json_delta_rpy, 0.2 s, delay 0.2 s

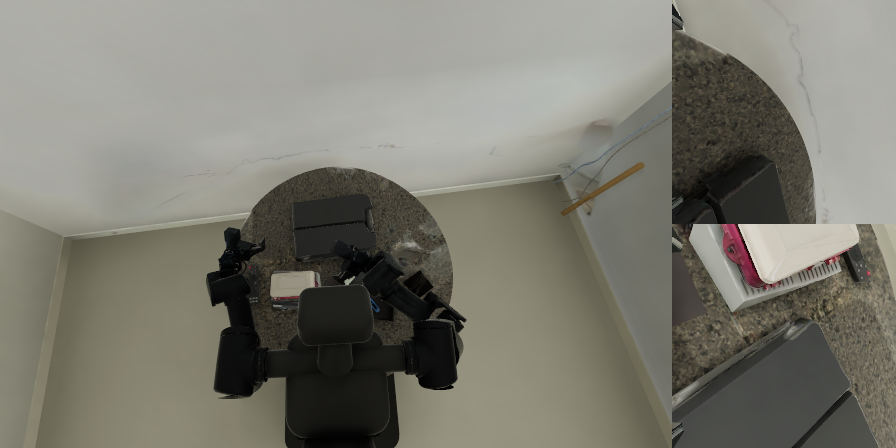R 340 -23 143, 23 52 -82, 89 -45 -3, 107. L 470 318 162, 80 -25 -55, -28 -96 2, 107. Camera 14 -14 1385, 37 0 -93, -5 -100 -2

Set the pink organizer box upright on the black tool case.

{"right": {"position": {"x": -10.0, "y": 26.6, "z": -0.1}, "rotation": {"roll": -1.6, "pitch": 0.5, "yaw": 4.3}}}
